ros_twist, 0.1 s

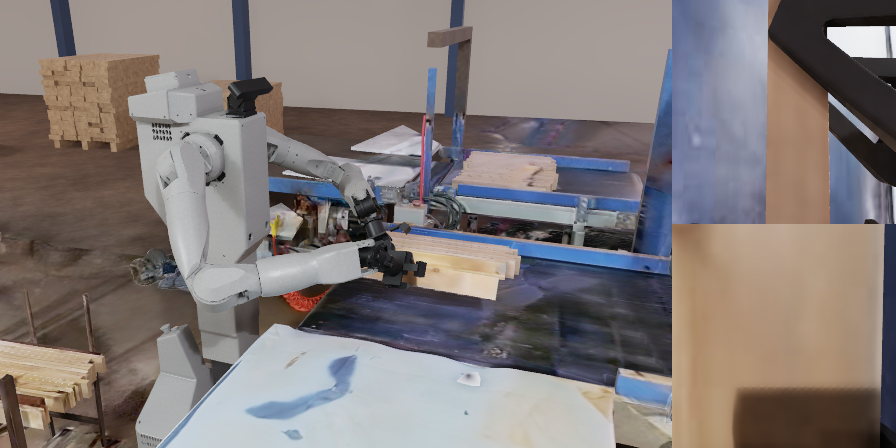R 674 -53 114, 38 76 -53, -1 -57 -82, 66. L 604 -31 128, 53 -49 -70, -1 -82 57, 54. Head -10 44. Camera 1026 -1669 877, -32 88 -34, 94 34 0

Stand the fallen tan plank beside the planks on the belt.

right_twist: {linear: {x: -0.002, y: 0.003, z: -0.003}, angular: {x: 0.00, y: 0.00, z: 0.00}}
right_gripper: {position: 0.049}
left_twist: {linear: {x: 0.001, y: -0.022, z: 0.011}, angular: {x: 0.00, y: 0.00, z: 0.00}}
left_gripper: {position: 0.011}
head: {pan: 0.00, tilt: 0.00}
